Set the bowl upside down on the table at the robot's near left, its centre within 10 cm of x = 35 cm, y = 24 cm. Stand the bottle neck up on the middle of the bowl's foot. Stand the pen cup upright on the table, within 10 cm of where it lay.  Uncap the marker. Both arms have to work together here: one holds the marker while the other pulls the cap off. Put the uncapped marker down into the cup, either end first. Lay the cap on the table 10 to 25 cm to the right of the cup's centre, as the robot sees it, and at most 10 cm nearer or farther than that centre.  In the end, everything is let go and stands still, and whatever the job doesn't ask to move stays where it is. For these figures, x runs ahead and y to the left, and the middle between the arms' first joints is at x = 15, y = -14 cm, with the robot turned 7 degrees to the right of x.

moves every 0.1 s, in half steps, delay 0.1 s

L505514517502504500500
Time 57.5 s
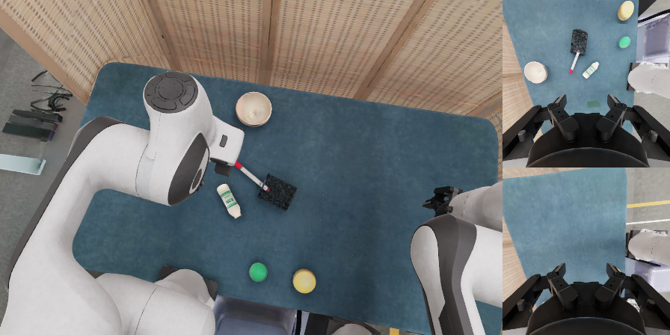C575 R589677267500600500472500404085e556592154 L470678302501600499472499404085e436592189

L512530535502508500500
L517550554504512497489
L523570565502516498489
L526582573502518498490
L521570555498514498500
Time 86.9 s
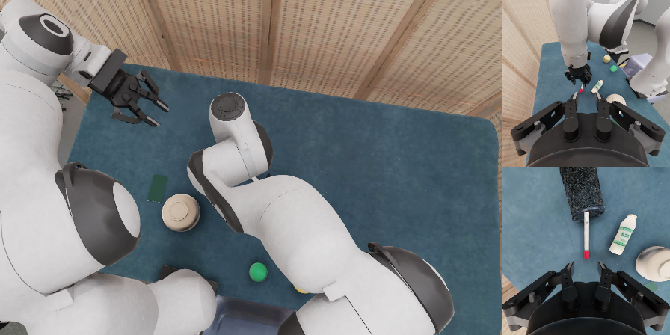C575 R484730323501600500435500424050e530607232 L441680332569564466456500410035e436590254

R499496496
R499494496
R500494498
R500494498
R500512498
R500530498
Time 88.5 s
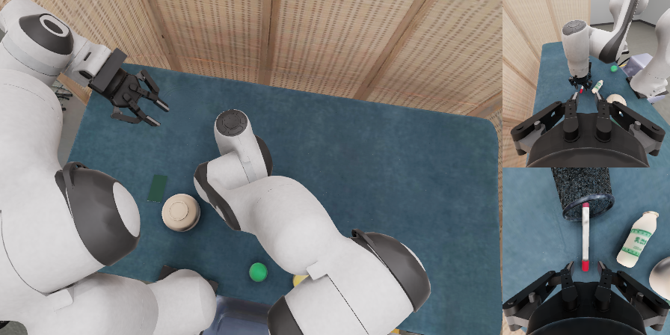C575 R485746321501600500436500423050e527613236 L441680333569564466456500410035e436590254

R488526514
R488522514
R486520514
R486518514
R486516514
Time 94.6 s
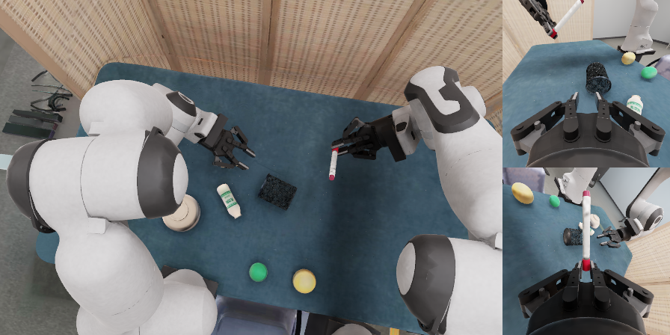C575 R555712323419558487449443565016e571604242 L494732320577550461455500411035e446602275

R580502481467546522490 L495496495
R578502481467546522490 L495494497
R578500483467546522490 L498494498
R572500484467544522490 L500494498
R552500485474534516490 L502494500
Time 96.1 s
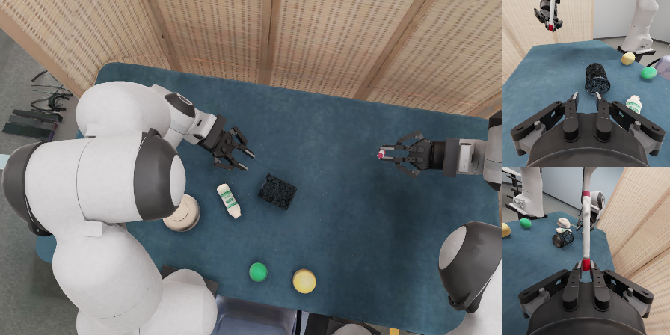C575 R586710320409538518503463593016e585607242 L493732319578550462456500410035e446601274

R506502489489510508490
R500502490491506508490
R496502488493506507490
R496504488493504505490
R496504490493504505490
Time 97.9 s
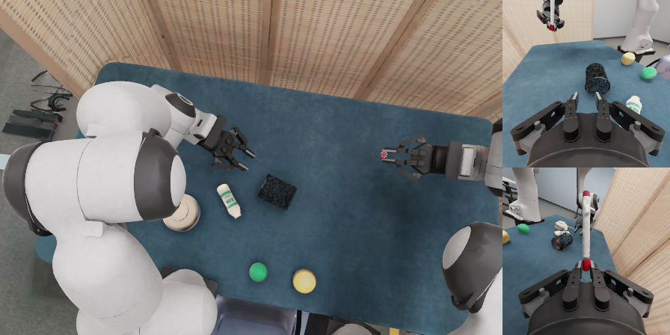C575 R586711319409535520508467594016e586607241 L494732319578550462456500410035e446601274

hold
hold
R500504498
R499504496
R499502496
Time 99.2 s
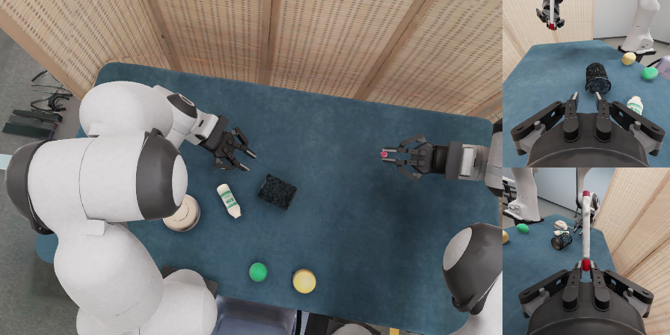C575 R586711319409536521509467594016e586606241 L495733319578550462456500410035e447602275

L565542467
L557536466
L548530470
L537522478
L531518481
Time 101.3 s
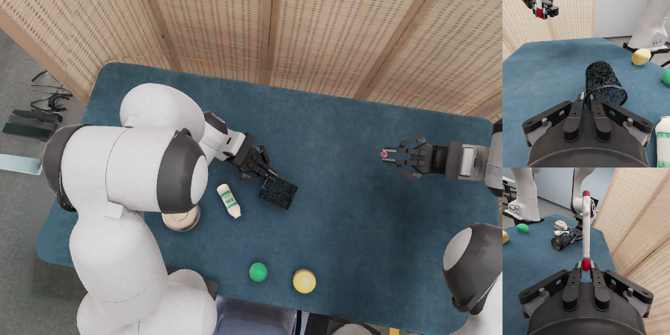C575 R586711319409536521509467594016e586606241 L512743311578550462456500410009e453606280

hold
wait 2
L498476500503500504491
L500454498503500508491
L504440497511500520491
L507430493516502534491
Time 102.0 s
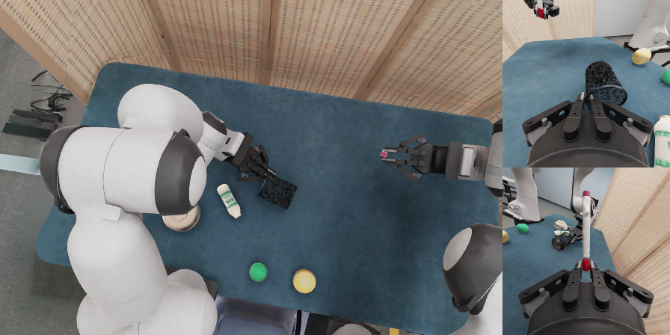C575 R586711319409536521509467594016e586606241 L511742311577552463457501410009e453604278

L512428488520502547491
L517426481521502553491
L515432477521504555491
L510438476521504555491
L507448479521502553491
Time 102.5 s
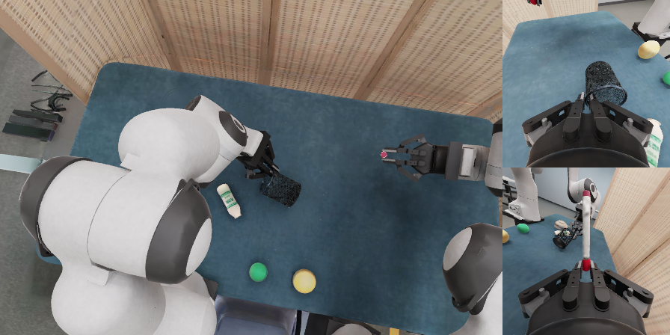C575 R586711319409536521508467594016e586606241 L513734312560575473457502410009e457593260

L505456483521502553491
L508460485521502551491
L508464487523500551491
L510466488523500551491
L510468488525500551491
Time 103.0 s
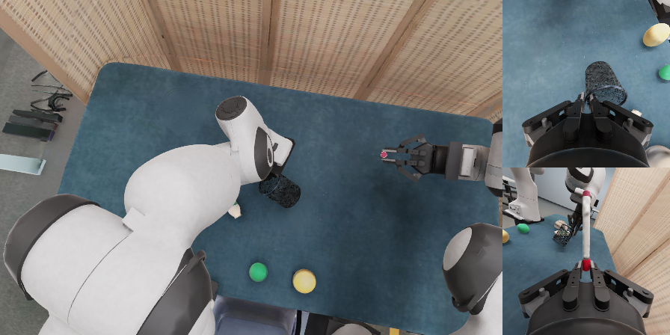C575 R586711319409536521508467594016e586606241 L514728310531594485456500410009e459587245

L512474488525498551491
L511478490525498551491
L511484492527498550491
L509488494527498550491
L510490498525498551491
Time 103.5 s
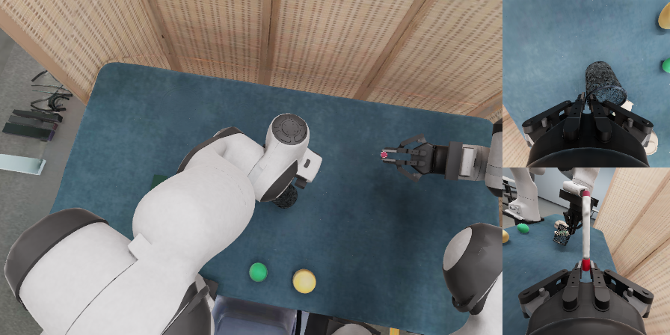C575 R587711319409536521509467594016e586606241 L515726308499600501455500411009e460586240

L511490504525496553491
L514492510525496553491
L519498515527496552491
L519512517521496543491
L520524521518496536491
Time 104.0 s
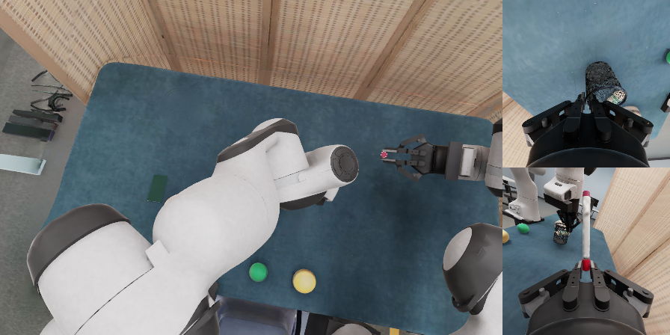C575 R587711319409536521509467594016e586606241 L515724304469594515455500411009e464587241

L516536526514496524491
L511540529511496516491
L507536529508496511491
L505528530508496509491
L505520532509498507491
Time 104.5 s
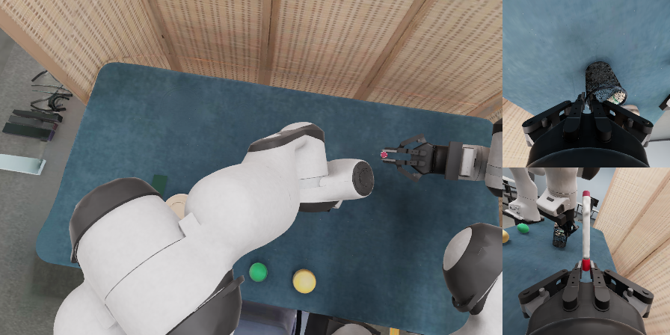C575 R587711319409536521509467594016e586606241 L517730303460590518455497411009e469590248

L505514532511498506491
L507508531511498506491
L507506529511498504491
L507506529509498505491
L507506529509496505491
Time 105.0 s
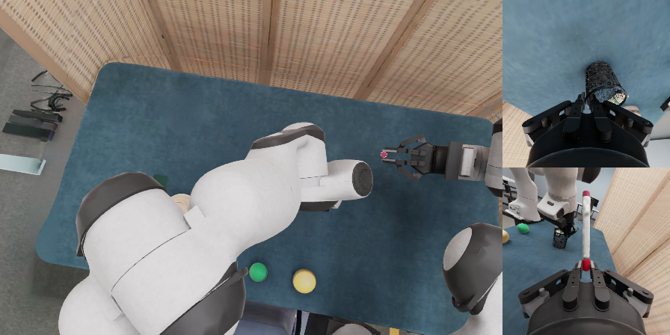C575 R587711319409536521509467594016e586606241 L517732304459589518455497411009e470591250

L507506529509496505526
L507506529509496505526
L506506525507498505526
L505506515505498505516
L503502506
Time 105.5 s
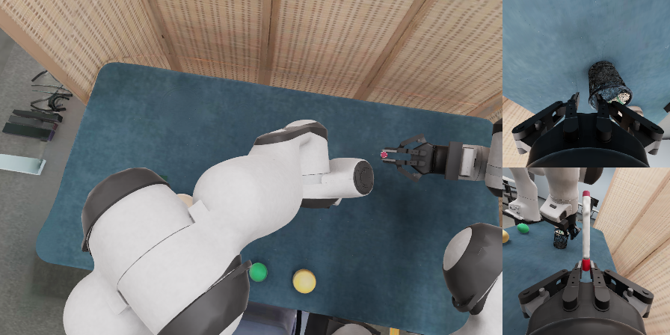C575 R587711319409536521509467594016e586606241 L517732307458589520456500410034e471592251

hold
L500494498
L498492498
L496492499
L496494499
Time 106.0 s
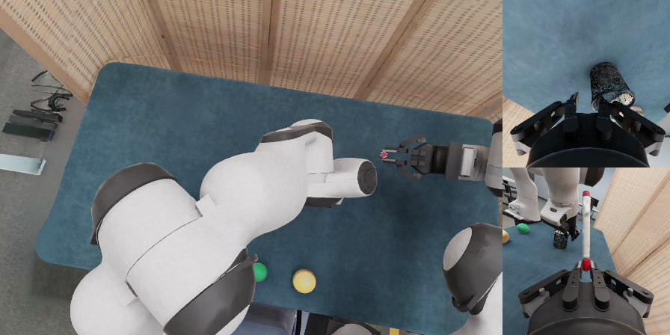C575 R587711319409536521509467594016e586606241 L518733307457588521456499410036e472593252

L496494499
L496494499
L505474495
L514454490
L532412485501500496500
L547376476499500494500
L550350473498500486500
L547336478497500482500
L539334481496500478507
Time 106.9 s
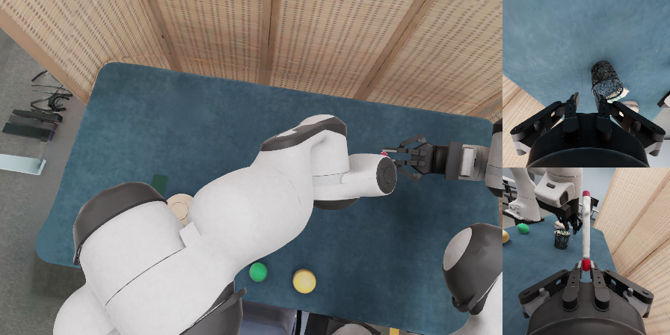C575 R587711319409536521509467594016e586606241 L523720307458588523457503410036e470590246

L536338484496498474507
L550352484494498466508
L564364485495496460500
L579394487494496452500
L588420492495496448500
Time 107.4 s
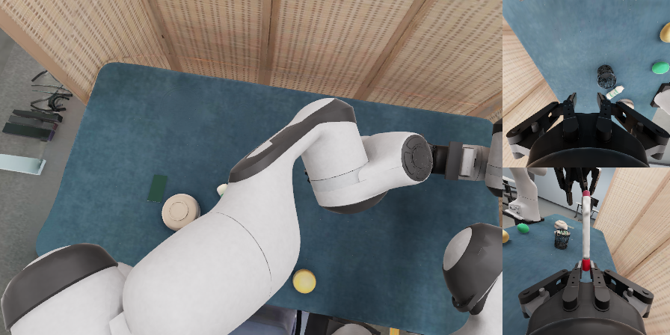C575 R587711319409536521509467594016e586606241 L534688307475594525461514409044e459585228

L596448494495496444500
L599468496496496442500
L599476496496498442500
L590480495497498446500
L566486493497498458500
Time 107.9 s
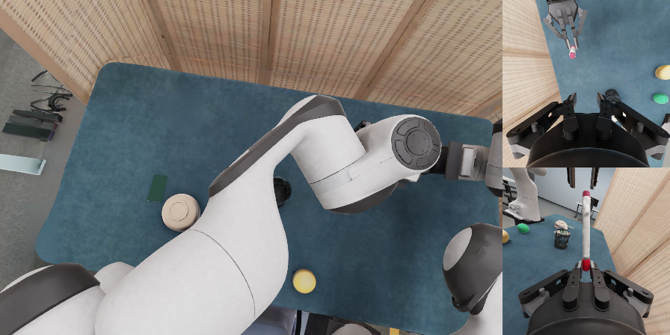C575 R587711319409536521509467594016e586606241 L550677308503597525470525408044e456584224

L554488493498498464500
L548490494499498468500
L544490495499500470500
L538492496497500472500
L532494495498500476500
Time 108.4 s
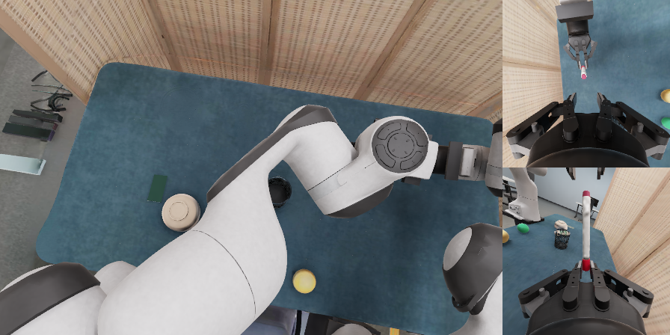C575 R587711319409536521509467594016e586606241 L562674308524593527479532408044e456584224

L526496498499500480500
L524498498499500482500
L522500498497500482500
L524500498497500482500
L522502498497500484500
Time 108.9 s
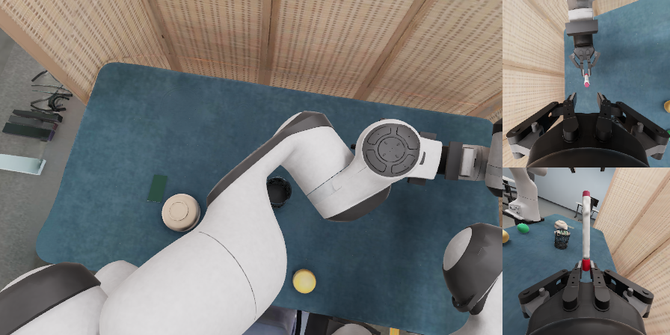C575 R587711319409536521509467594016e586606241 L567672307533590528483535408044e456584224

L516504499498502486500
L512506500496502490500
L508508501497502492500
L507506503497502492500
L509506503497502492500
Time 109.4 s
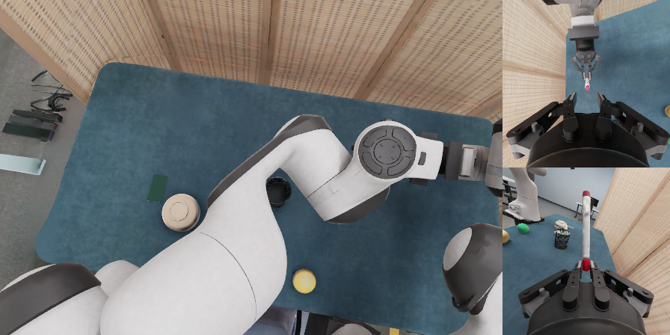C575 R587711319409536521509467594016e586606241 L568671307535589528485535408044e456584224

L508506501497502492500
L506508501497502494500
L504508501
L504506501
L504502501
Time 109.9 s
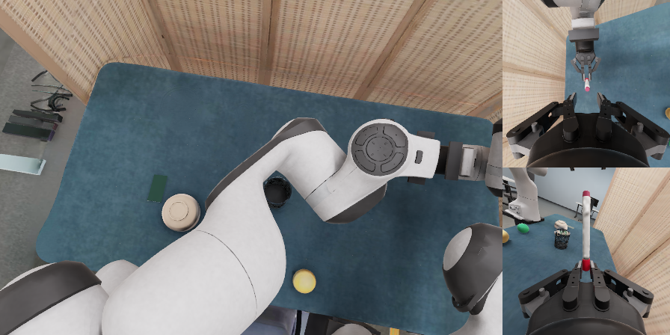C575 R587711319409536521509467594016e586606241 L569672307538588527485534407044e456584224

hold
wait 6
L509516505
L518536509
L527554514
L533568517502500500500
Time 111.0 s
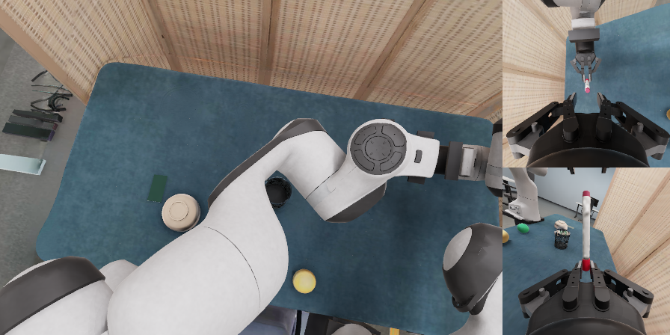C575 R587711319409536521509467594016e586606241 L570674308539588526486534407044e457584226

L533564517
L529554516
L522538513
L516522512
L512514510
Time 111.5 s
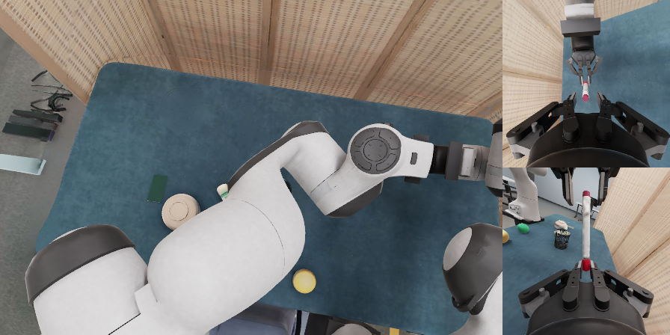C575 R587711319409536521509467594016e586606241 L574684310540588526485534407044e463586233

L510510509
L507506507
L505504505
L505502505
L503502506
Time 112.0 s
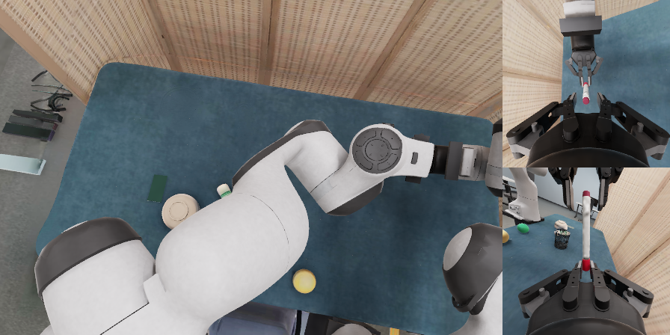C575 R587711319409536521509467594016e586606241 L575686310540588526485534407044e464586235

L503502506
L501502504
L499502504500500502460
L498502502500500500460
L498500500500500500460
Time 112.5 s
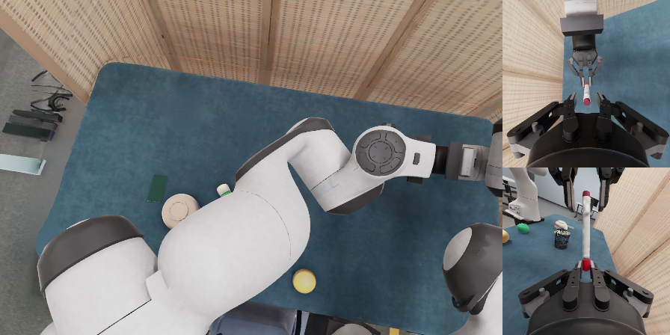C575 R587711319409536521509467594016e586606241 L576686311539588527486535407035e464586236

L500500500500500500473
L500500498500500500487
L500500500500500500487
L500500500500500500487
L500500500
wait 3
R503508504
R505516505
R510524509
R514532510
R519546515
R525558518 L500498500
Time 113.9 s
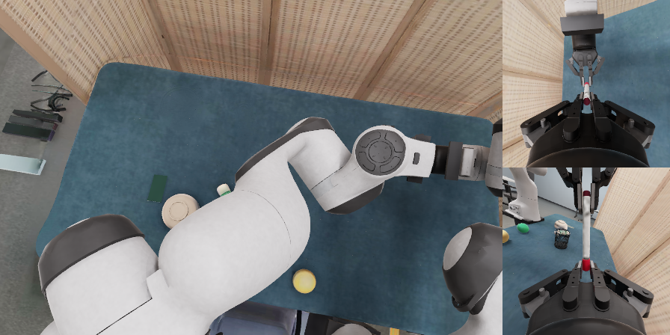C575 R587711319409536521508467594016e586606241 L576686311539588527486535407013e464586236

R523566516501494496490 L500496500
R523574515504490489490 L500492500
R511574504511482478490 L500486500
R499572492515474467490 L500480500
R487574482518468459490 L477480498500504500490
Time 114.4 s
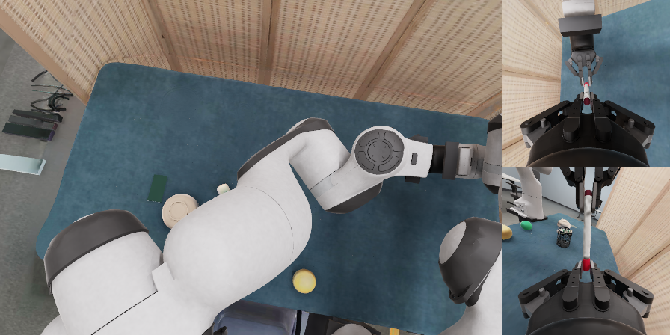C575 R586714319409537516503466594016e586608243 L576689311538589526485534407013e465587237

R475576472519464452490 L457480495498508502490
R468568463517464455490 L430480491494512503490
R456546455513466466490 L405488491490514504490
R460528456512474472490 L382508483487516508490
R479512469509484480490 L399522476487512510490
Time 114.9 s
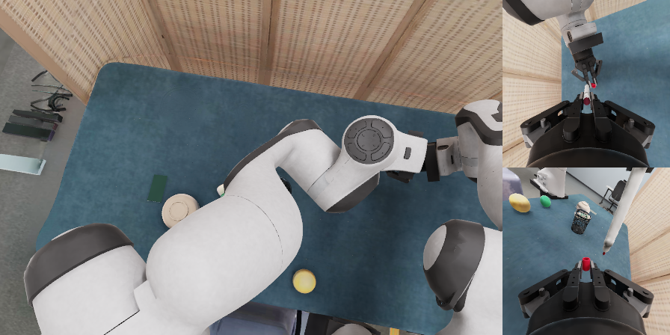C575 R582724316418558502474460588016e580607243 L570684312539589523480532408013e462585233

R485506472511486482490 L399530466486512510490
R487506472511486480490 L400532460483514509490
R483510468512484476490 L390532459481518509490
R483508472509488480490 L409528464483514507490
R477508473509486480490 L406524461483514507490
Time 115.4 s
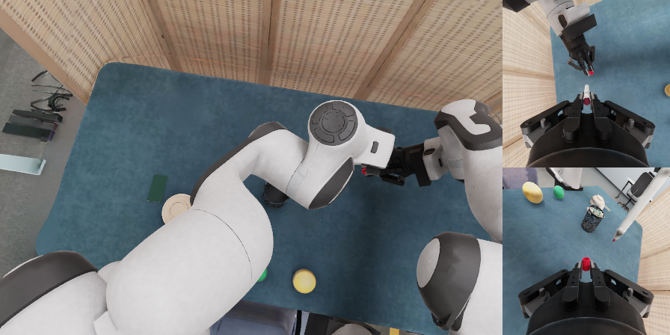C575 R578726312426567496458459581016e576603240 L554686311535592515471526408013e455584226

R479508471509486480490 L406524457483516505490
R479512469510482476490 L397526454481518505490
R483508472509488482490 L416524457482514503490
R479508473509486480490 L412524458482514503490
R481508471511486480490 L410524456482516503490
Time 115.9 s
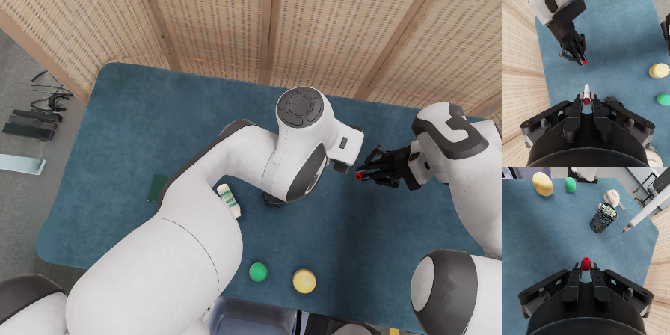C575 R574727309435575493446460574016e572599236 L540687310531595507464519409013e450584222

R479510469512482476490 L399526456481518505490
R481508473509488482490 L418522459482514503490
R477506471509486482490 L414522459482516503490
R479508471511484480490 L410522458482518503490
R479510469512482476490 L398524458483520505490
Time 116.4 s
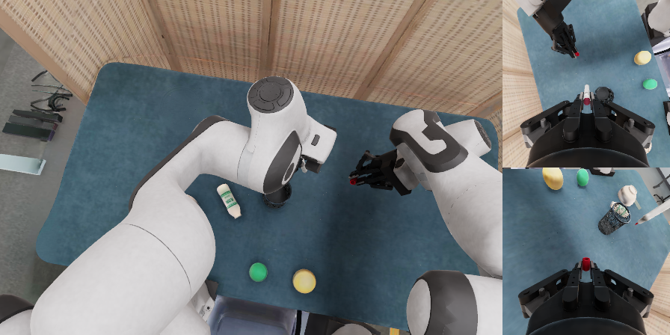C575 R570728306446584490433464565016e568596230 L525689308527596497456510411013e445584218

R482506475509488482490 L417522463487516504490
R472506468511482478490 L421522464487514504490
R470508464514478473490 L425520462487514504490
R465512459517474467490 L441520463488514504490
R456512455517472465490 L456518467492510501490
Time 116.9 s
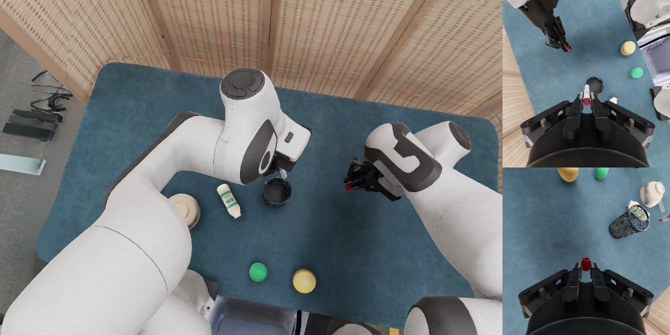C575 R566731302461591489419471551016e565593225 L512690306524596489450503414013e443584216

R454512453516472463490 L472516468494508501490
R454510453518472463490 L481516469494508501490
R456510455518472465490 L483516468494508501490
R458508454519472466490 L485516470494508501490
R465524459517478471490 L486512476496506501490
